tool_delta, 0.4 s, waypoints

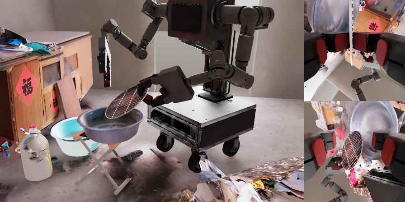R -281 463 1674, 11 54 -84, 10 83 54, 106. L -64 487 1430, -79 38 48, -48 -87 -11, 2. Base. Camera 1071, 0 34 94, 100 0 0

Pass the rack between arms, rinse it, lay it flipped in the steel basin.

R453477497516486523500 L494507489491501488498 B500500500
